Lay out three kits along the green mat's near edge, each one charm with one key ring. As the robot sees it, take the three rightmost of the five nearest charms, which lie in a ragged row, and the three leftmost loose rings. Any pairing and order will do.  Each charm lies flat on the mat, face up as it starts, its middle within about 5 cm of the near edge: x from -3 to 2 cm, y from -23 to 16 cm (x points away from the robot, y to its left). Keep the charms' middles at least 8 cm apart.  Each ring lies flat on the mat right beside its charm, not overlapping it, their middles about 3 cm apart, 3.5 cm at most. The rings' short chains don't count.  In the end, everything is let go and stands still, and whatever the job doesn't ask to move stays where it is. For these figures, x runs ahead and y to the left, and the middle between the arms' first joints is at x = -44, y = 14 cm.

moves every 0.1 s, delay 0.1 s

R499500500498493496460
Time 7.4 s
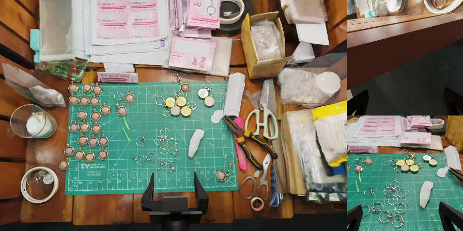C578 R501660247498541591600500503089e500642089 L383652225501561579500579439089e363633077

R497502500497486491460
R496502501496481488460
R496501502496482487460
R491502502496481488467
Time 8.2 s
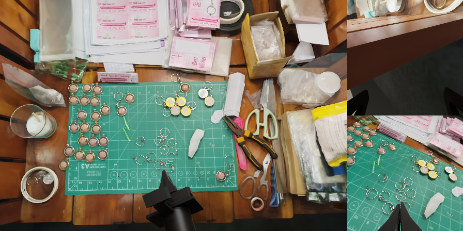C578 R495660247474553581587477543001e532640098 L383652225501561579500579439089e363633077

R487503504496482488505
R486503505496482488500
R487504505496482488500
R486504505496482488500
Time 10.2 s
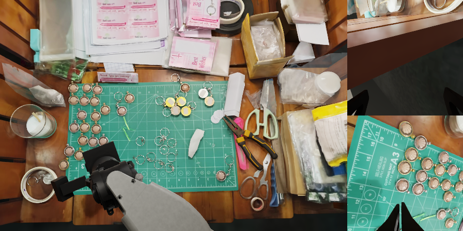C578 R458669253468593519463469588003e558625173 L383652225501561579500579439089e363633077

R485508510498482490500
R488509508498483490500
R490511506498482490500
R491511505498482490500
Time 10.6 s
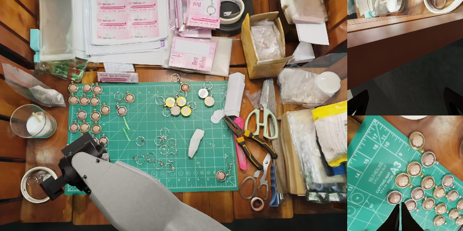C578 R451673255478597510438478575003e550624186 L383652225501561579500579439089e363633077

R493510505498482490500
R495510504498482489500
R496509504499483490500
R499506504499490494500
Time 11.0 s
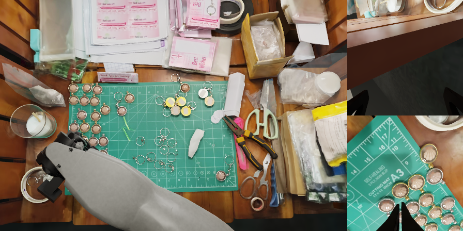C578 R447677256489599503418489557003e543622194 L383652225501561579500579439089e363633077

R502505503499490493500e496488517
R504508501498485491500e496485521
R504508502499489493500
R505506507500498497500
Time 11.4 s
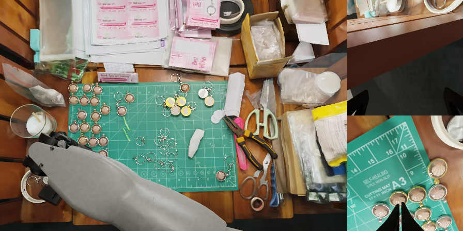C578 R446679256498600501409498541003e540619200 L383652225501561579500579439089e363633077

R504508502
R504508499e503496503
R505507498e504495503
R506504499
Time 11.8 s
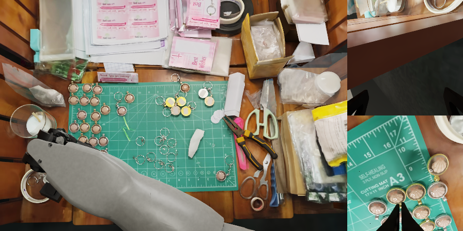C578 R445681256499600501408499539003e539618202 L383652225501561579500579439089e363633077

R505500504
R505501502
R505504500
R505504500
